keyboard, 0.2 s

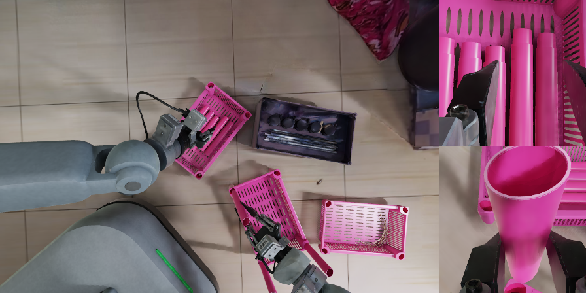R 62 549 -178, -62 54 57, 62 -11 78, 24. L -29 606 67, 45 82 36, 78 -17 -60, 36. Camera 750, 0 100 0, 100 0 0

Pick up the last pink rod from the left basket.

R> d1 f14 w1 k3 q1 j3 x24 L> a2 f24 w7 i5 e1 j5
